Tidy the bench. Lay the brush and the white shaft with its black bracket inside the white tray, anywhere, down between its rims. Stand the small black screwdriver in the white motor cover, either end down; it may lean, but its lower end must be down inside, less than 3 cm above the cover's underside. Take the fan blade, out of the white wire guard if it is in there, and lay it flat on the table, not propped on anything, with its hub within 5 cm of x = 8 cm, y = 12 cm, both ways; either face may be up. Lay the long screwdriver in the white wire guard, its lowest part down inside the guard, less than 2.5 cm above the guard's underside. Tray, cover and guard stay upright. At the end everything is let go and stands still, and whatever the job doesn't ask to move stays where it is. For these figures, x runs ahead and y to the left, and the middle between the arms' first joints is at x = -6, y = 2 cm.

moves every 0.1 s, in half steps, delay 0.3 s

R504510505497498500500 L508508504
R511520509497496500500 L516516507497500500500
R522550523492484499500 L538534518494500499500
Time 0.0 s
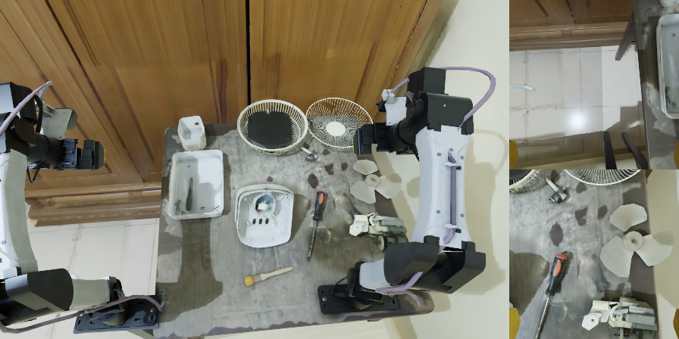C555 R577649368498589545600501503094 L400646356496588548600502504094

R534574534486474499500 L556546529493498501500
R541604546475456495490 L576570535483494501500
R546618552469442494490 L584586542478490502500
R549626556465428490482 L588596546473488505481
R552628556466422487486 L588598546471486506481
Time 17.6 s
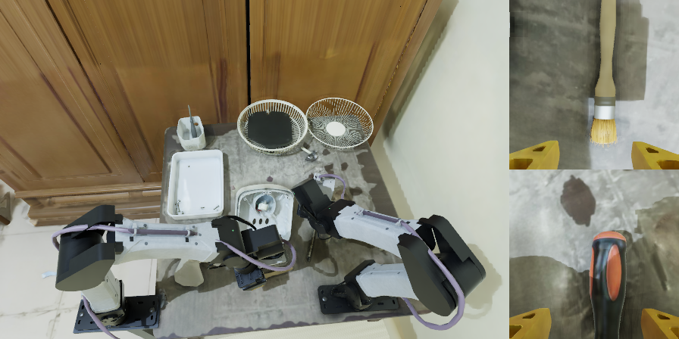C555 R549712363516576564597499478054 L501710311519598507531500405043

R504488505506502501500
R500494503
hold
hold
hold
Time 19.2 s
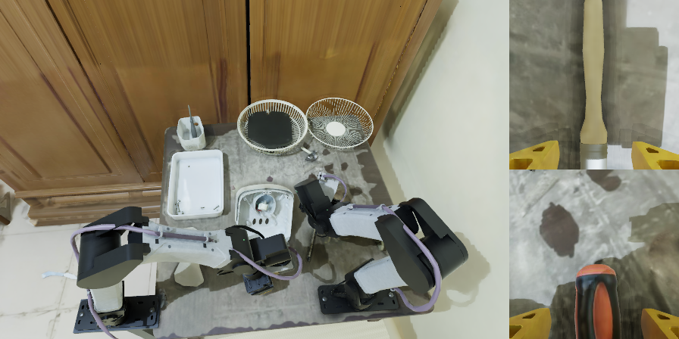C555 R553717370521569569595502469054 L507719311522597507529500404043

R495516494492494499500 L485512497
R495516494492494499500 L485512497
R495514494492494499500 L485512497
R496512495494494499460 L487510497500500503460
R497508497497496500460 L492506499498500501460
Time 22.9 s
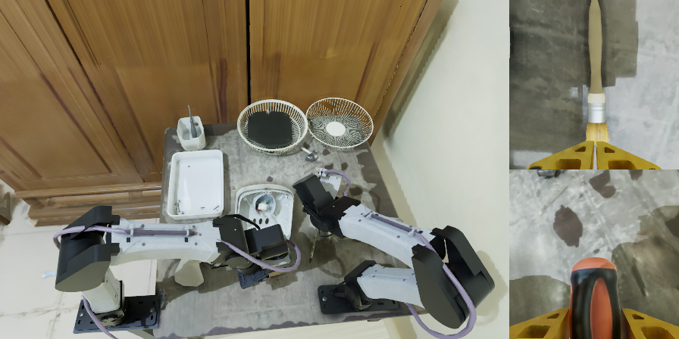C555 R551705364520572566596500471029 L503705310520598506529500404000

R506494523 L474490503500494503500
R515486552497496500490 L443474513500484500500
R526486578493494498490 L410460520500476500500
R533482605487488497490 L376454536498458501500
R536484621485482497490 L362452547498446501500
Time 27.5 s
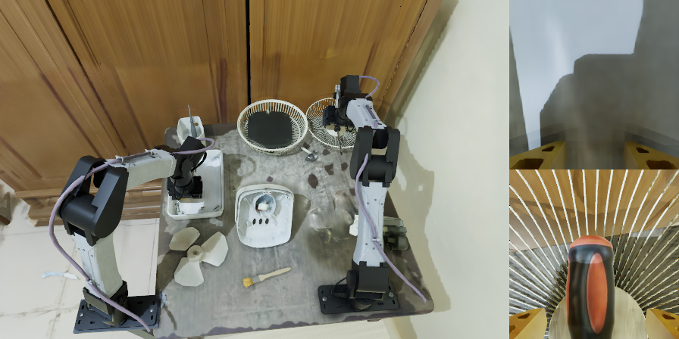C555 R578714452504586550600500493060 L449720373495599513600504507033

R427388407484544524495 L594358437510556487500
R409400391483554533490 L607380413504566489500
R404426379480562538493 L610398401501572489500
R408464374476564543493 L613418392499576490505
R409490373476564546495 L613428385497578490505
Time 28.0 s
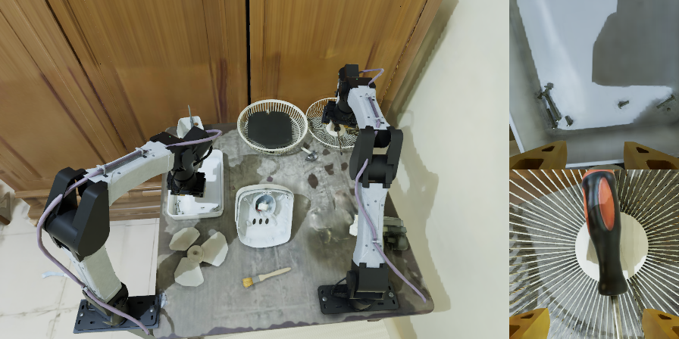C555 R569702434501595531597507475052 L458699362497599511599505484033

R422518404482556541500 L612446381496578493500
R436534436490546535500 L613460380495578491500
R457530468495532525500 L609482378496576493505
R471520480496522517500 L606502378493574495505
R479492497503512510500 L599534381493568501500
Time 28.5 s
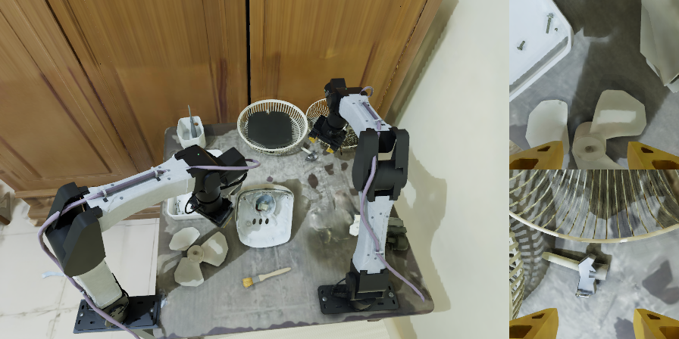C555 R556705413488598517580520444045 L477692340499600506581504442038

R483482501505506506500 L598552390493562501500
R487476500505504503500 L579564413493552498500
R488474502505502503500 L561568433495542497500
R488472502 L534554459496528498500
R488472502507502502500 L508546470494520502500
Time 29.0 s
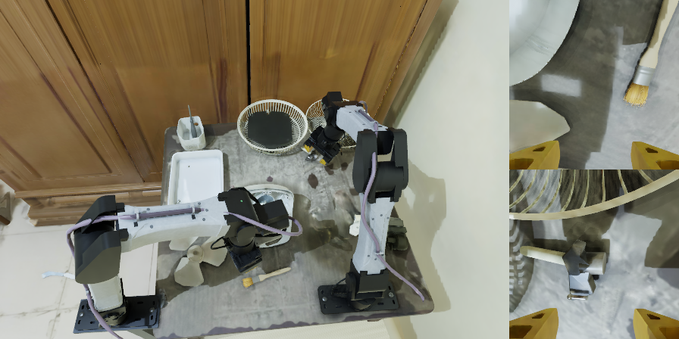C555 R553713409482597515572524434045 L496701316498600503547503412042

R488472502506500501500 L502524480494512502500
R491478502 L502508483496510501500
R497488503 L504498483496508498500
L504498483496508498500
L504498483496506498500
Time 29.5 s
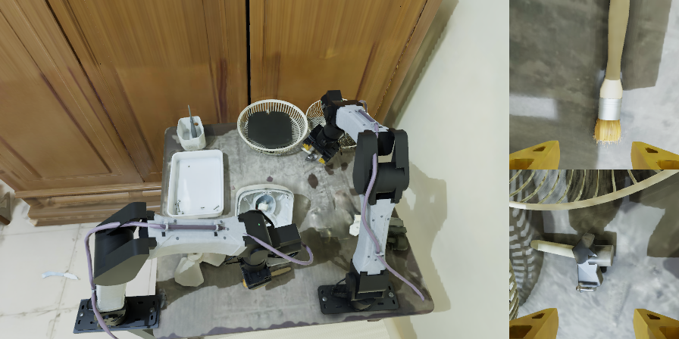C555 R551710409481597517571526434045 L501711312499600502535502406042

L504498483496506498500
R503498503 L504498486496506498500
R501496504 L502498490
R501496504 L502498496
R501496504
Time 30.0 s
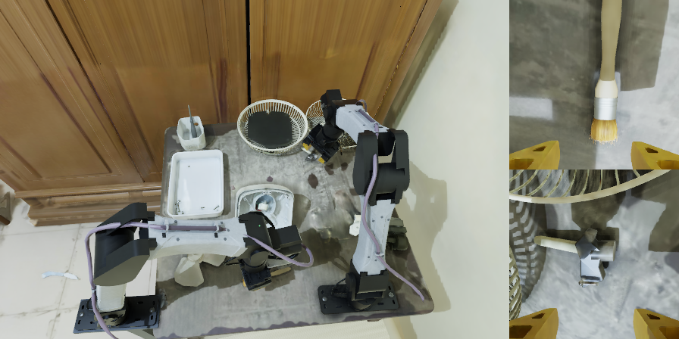C555 R551710409481597517571525434045 L501711311499600501533502406042

R501498504
hold
hold
hold
R502504499
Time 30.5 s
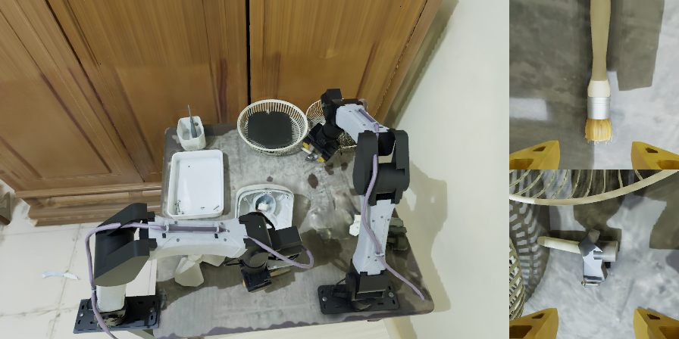C555 R551709409481597518571526435045 L501711310499600500532500405042

R498512501500502500500
R494522502500504500500
R488542505500508500500 L503506500
R484562503497510500500 L504516499
R487576490490510501500 L504534499
R493584482486508499500 L502552499500502503500
R499582480485504497500 L499556498499502506500
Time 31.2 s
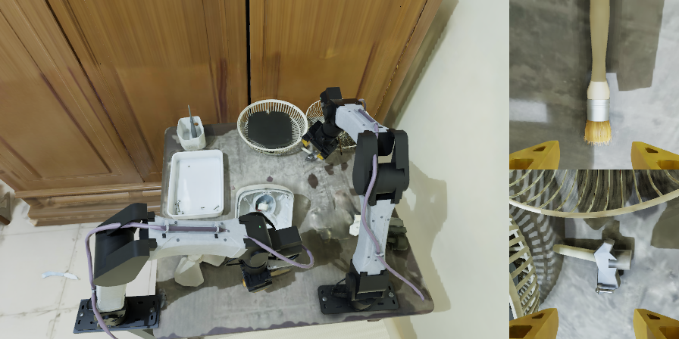C555 R550709413480595523569530435045 L502711310500600500532500405042

R499574480486502496500 L492554496499502508500
R500562482489502496500 L493542498498500507500
R502554480489500496500 L493536501
R503550479489500496500 L493526501
R502548480489500496500 L492520499
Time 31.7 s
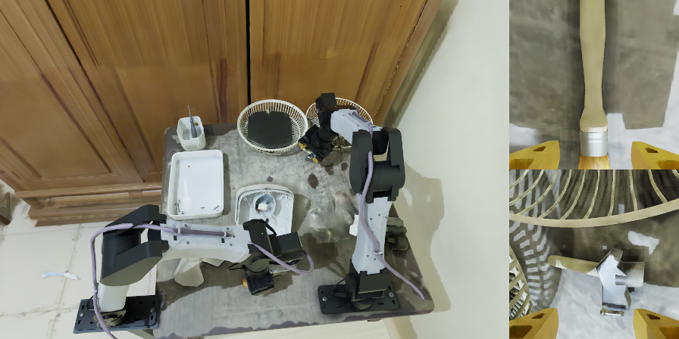C555 R548715414480595523567531432045 L504719310502600501531500405042

R503548479489500496500 L493514501
R503548479489500496500 L493514501
R503540482489500496500 L493514501
R501522492 L493512501
R500508497499500498460 L496510501500500503460
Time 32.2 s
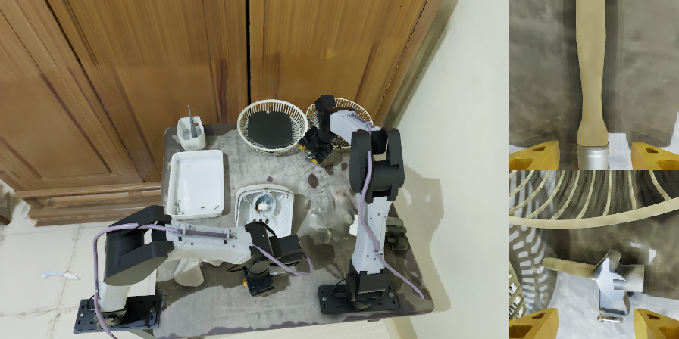C555 R548718412481596521567529431045 L504721310501600501531500405042

R500506497499500498460 L496506501500500503460
R500506497500500500479 L496506501500500503484
R500506497500500500479 L496506501500500503485
R500504497500500500479 L496506501500500503485
R502506496 L496506501500500503485
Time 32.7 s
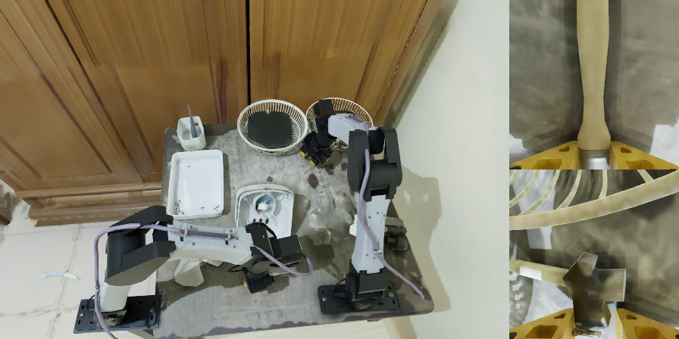C555 R548721412482596519567527431022 L503722309500600500530500405016

R503496495 L498496501
R505486493 L501488502
R510464487 L504466502
R513442481 L508446504
R518416475 L512424505
R519390479508500501490 L522406508504500489490
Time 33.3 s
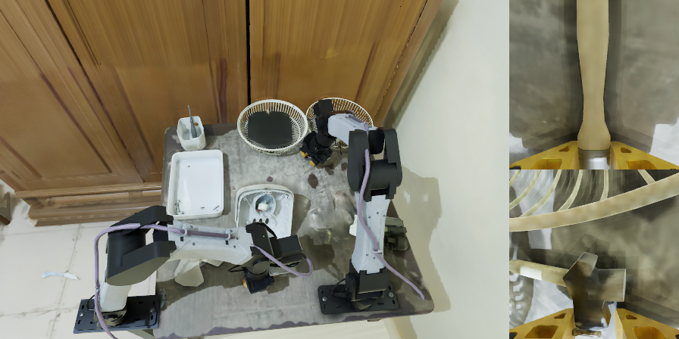C555 R548721412482596519567527431022 L503722309499600500530500405017

R516392492513500503490 L525408508504500483490
R517406502514500501490 L528414508505498481490
R515432508514500501490 L529426510506498479490
R513446515514500501490 L529436507505500481490
R511446517514500501490 L528444508506498482490
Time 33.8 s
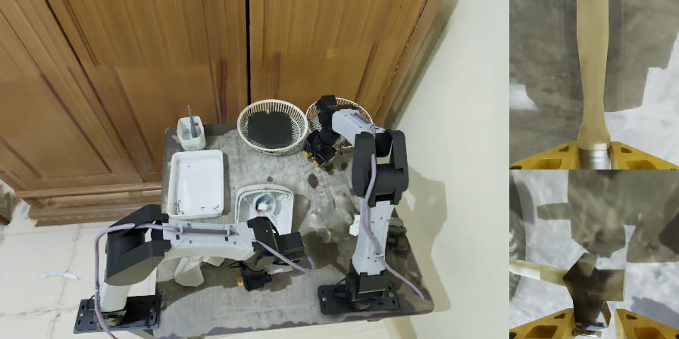C555 R549712405482597514567522429022 L500715308491600498530501405017

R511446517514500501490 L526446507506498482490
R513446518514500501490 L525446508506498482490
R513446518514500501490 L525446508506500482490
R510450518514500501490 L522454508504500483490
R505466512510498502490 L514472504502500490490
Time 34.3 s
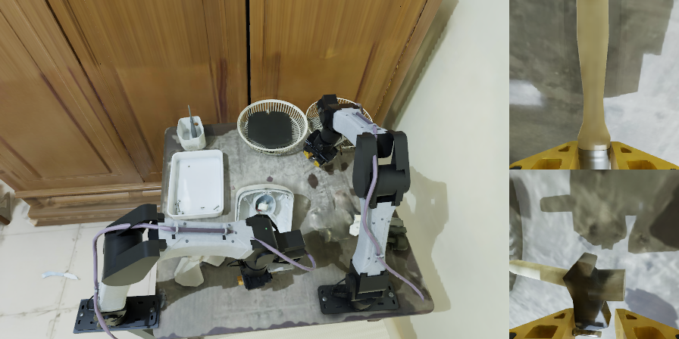C555 R549711404483598513567521429022 L500713309492600498530501405017

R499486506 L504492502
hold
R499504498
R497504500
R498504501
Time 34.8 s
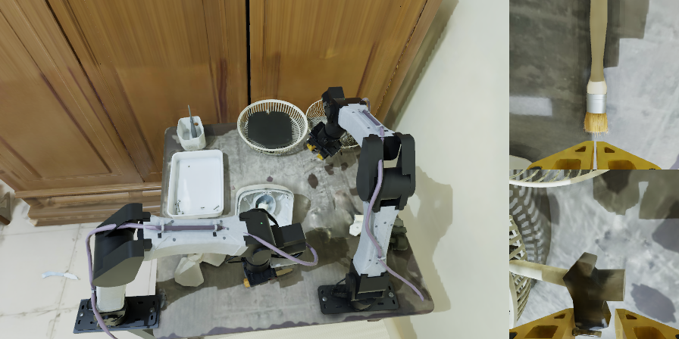C555 R551704406482596519568526431022 L503706309500600500530500405000

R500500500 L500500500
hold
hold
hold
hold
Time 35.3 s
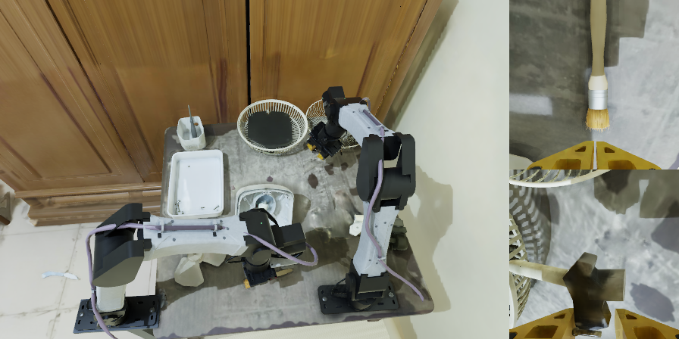C555 R551704406482596519568526431022 L503706309500600500530500405000

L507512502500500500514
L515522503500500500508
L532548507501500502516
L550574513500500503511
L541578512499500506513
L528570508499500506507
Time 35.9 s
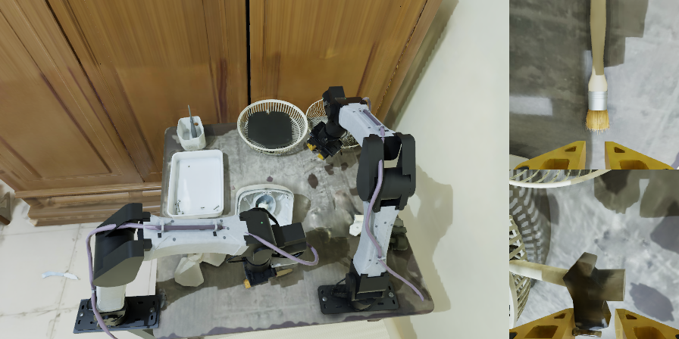C555 R551704406482596519568526431022 L505706310501600500530500405012

L517550504
L513542503
L504540502
L498542501
L494538499
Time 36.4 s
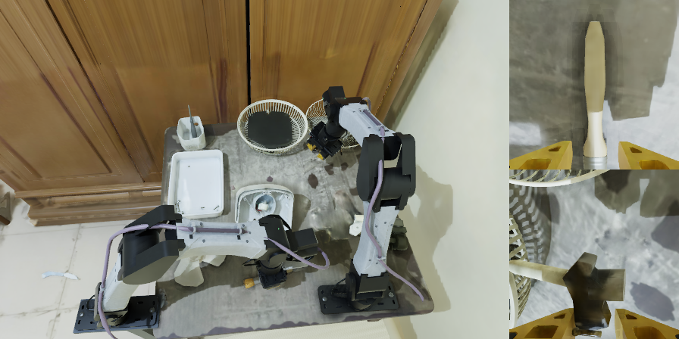C555 R551703406482596519568526431022 L512717311500600500530500405027

L487534497498500507500
L487532497498500507500
L487530497498500507500
L486530496498500507500
L486530496498500507500
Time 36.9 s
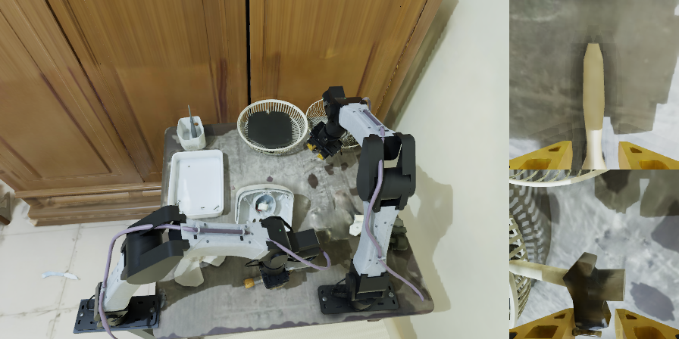C555 R551703406482596519568526431022 L514719312502600501530500405027

L485528497498500507500
L485520497498500507500
L492510499
L496506498
L496506498
L496506498
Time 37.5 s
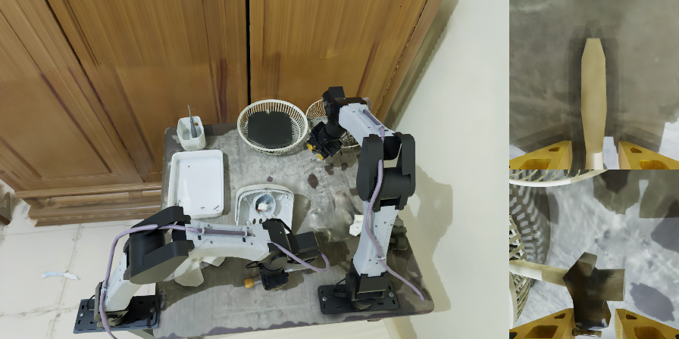C555 R551704406482596519568526431022 L513722312500600500530500405027

L494506499
L494506499
L494506499
L494506499
L494506499
L496506498
L496506498
L496506498500500503495
L494506499500500503495
L494506499500500503495
L497506500500500503495
L496506498500500503495
L496504498500500503495
L496506498500500503495
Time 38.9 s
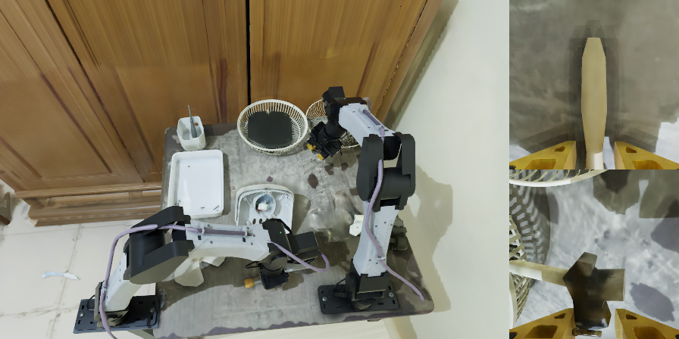C555 R551704406482597519568526431022 L513722312500600500530500405021

L497506500498500501495
L497504500498500501495
L496504498498500501495
L496506498501502502495
L497506500501502502495
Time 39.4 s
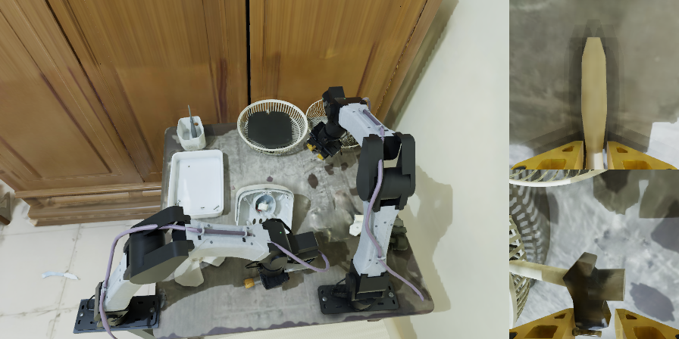C555 R551704406482597519568526431022 L513722312500600500530500405012

L497506500501500502495
L497504500498500501509
L496506498
L496504498
L496504498
